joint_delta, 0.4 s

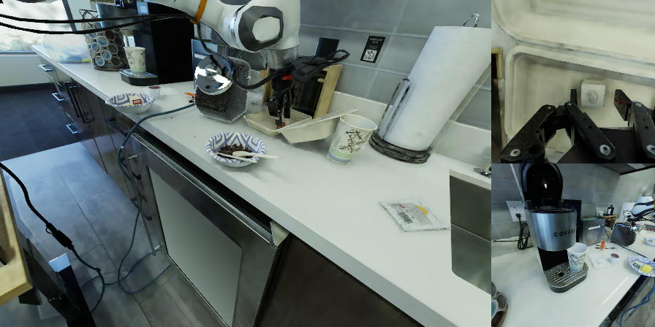R joints -26 62 4 -48 -5 125 -117, 781 -350 37, 21 -10 -97, -98 -8 -21, 52. Camera 207 -673 282, 64 52 -56, 67 -73 10

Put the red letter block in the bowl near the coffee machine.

R502520498519500506503499
